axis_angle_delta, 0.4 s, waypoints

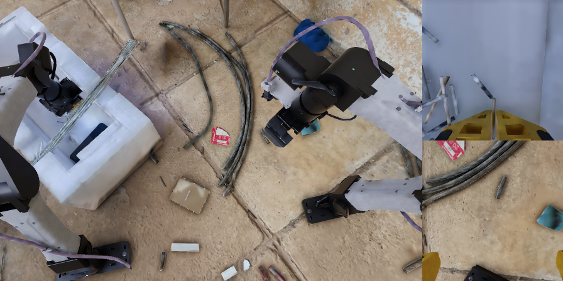R 210 -223 211, 14 9 -99, 53 -85 0, 94. L 466 350 86, 26 1 -97, 55 -83 14, 2. Camera -3 -1 796, 33 -4 -94, -21 -98 -3

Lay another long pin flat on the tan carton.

right position: 0.0 0.0 0.0; gripper: 9.4
left position: -0.2 -0.1 7.2; rotation: -0.04 -1.00 0.00 9.0; gripper: 0.0
